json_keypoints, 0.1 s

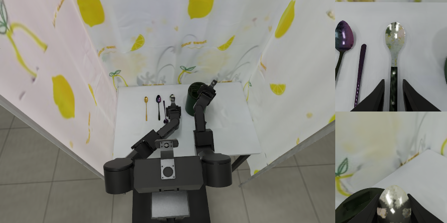R 576 -290 226, 82 -37 -44, -51 -82 -25, 36. L 552 -57 38, 75 0 -66, 1 -100 0, 24. Camera -198 -1 1287, 50 -1 -87, -5 -100 -2
{"right": {"points": [477.4, -245.1, 278.1, 589.9, -266.8, 232.9, 561.3, -313.0, 218.7]}, "left": {"points": [462.0, -57.5, 116.9, 552.5, -79.4, 38.0, 552.2, -34.9, 37.8]}}

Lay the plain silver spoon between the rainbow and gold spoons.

{"right": {"points": [477.1, -247.8, 298.5, 581.3, -284.3, 250.2, 571.2, -300.8, 245.1]}, "left": {"points": [462.1, -57.5, 116.9, 552.6, -80.1, 38.0, 552.2, -34.2, 37.8]}}
